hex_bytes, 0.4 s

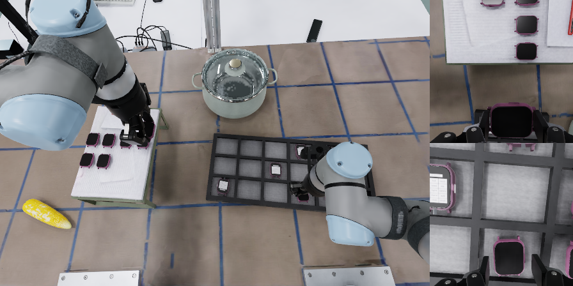R 248 762 161, 0 100 0, 100 0 -1, 49. L -191 496 262, 0 100 0, 6 0 100, 51. Camera 813, -5 91 41, 100 5 0

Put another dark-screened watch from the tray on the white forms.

7FA8048788008008007178048017FE800800800C78
